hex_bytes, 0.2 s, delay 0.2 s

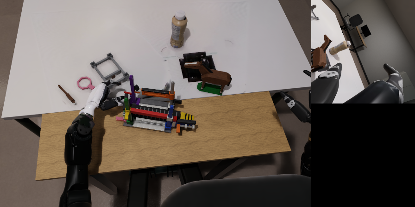R 380 556 339, -59 1 81, 36 -89 27, 72, tips -1 73 174, -2 158 178, -14 100 120, -32 100 120, -50 102 118. L -133 780 441, 84 39 38, -31 -23 92, 44, tips -2 93 167, -6 151 175, 7 102 116, 26 106 115, 44 111 111. Camera 872, 0 90 45, 100 0 0

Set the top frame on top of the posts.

8008008008008008003D08008008008008008008008008008008008008008008008097F58048027F97F5798800800800800800800800800800800800800800800800
